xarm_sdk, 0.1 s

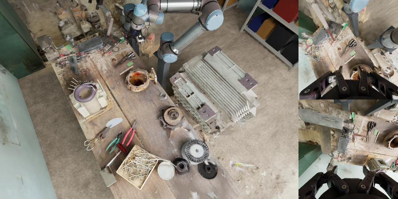R 374 -183 444, 52 -2 -85, 0 100 -3, 87. L 316 171 295, 20 -18 -96, -70 66 -27, 56. Camera 883 993 1314, -31 -33 -89, -74 67 1
right.set_servo_cartesian([374.5, -182.5, 444.0, -178.1, 31.4, -179.1])
right.set_gripper_position(843)
left.set_servo_cartesian([316.1, 171.3, 295.4, -164.3, 0.3, -133.4])
left.set_gripper_position(539)

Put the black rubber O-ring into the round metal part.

right.set_gripper_position(850)
left.set_servo_cartesian([309.6, 154.5, 280.4, -164.2, -3.5, -129.3])
